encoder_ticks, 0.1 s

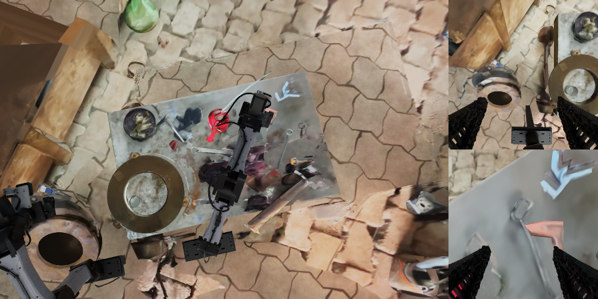R joints -32 140 120 -40 3 2, 504 -548 54, 40 -30 -87, -58 -82 2, 86. L joints 13 78 98 -84 5 11, 277 281 306, 45 2 -89, 1 -100 -2, 94. Camera 117 -317 1457, 18 -4 -98, -21 -98 0
1687,3645,3413,1598,2078,2074,86,2193,2930,3163,1095,2105,2172,94

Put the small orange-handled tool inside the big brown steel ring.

1684,3643,3410,1633,2068,2076,86,2193,2930,3163,1095,2105,2172,94
